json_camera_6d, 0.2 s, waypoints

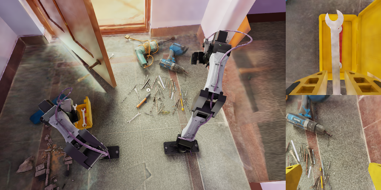R 342 -192 893, 3 -2 100, 100 6 -3, 94. L -391 126 892, -1 10 99, 96 -27 4, 23. Camera 964, -1 -47 -88
{"right": {"position": [0.342, -0.192, 0.893], "rotation": [0.062, -0.998, -0.020, 0.998, 0.062, -0.033], "gripper": 0.094}, "left": {"position": [-0.391, 0.126, 0.892], "rotation": [-0.273, -0.957, 0.094, 0.962, -0.270, 0.037], "gripper": 0.023}}

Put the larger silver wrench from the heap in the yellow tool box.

{"right": {"position": [0.342, -0.192, 0.893], "rotation": [0.062, -0.998, -0.021, 0.997, 0.062, -0.033], "gripper": 0.094}, "left": {"position": [-0.389, 0.121, 0.899], "rotation": [-0.275, -0.959, 0.066, 0.961, -0.277, -0.017], "gripper": 0.000}}
